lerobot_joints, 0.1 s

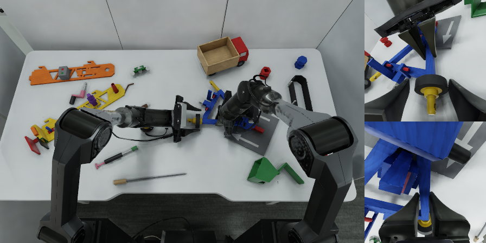R joints 21 120 -73 21 43 98, 358 -110 33, 2 30 -95, -100 5 -1, 14. L joints -23 132 -66 73 -49 -4, 362 -35 34, 16 -86 -48, -92 5 -40, 61. Camera 2 -3 847, 40 2 -92, 1 -100 -2
{"right_j1.pos": 21.2, "right_j2.pos": 119.9, "right_j3.pos": -72.9, "right_j4.pos": 21.5, "right_j5.pos": 42.8, "right_j6.pos": 97.8, "right_grip.pos": 14, "left_j1.pos": -23.2, "left_j2.pos": 131.9, "left_j3.pos": -66.4, "left_j4.pos": 73.3, "left_j5.pos": -49.2, "left_j6.pos": -3.7, "left_grip.pos": 61}

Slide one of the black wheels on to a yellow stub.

{"right_j1.pos": 21.2, "right_j2.pos": 119.9, "right_j3.pos": -72.9, "right_j4.pos": 21.5, "right_j5.pos": 42.8, "right_j6.pos": 97.8, "right_grip.pos": 0, "left_j1.pos": -23.2, "left_j2.pos": 132.0, "left_j3.pos": -66.4, "left_j4.pos": 74.0, "left_j5.pos": -49.4, "left_j6.pos": -3.7, "left_grip.pos": 61}
